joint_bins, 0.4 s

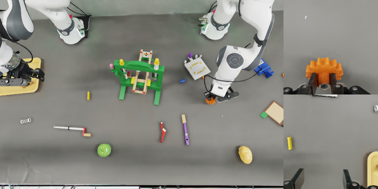R joints -3 -12 4 -128 -2 116 3, 483 -518 305, -1 -3 -100, 1 -100 3, 60. L joints -19 15 8 -140 6 164 -37, 519 421 66, 17 4 -98, 32 -95 2, 23. Camera 827 39 1061, -32 -4 -95, 0 100 -4

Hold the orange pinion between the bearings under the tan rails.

126 127 130 127 130 129 128 181 130 129 127 129 129 128 127 0
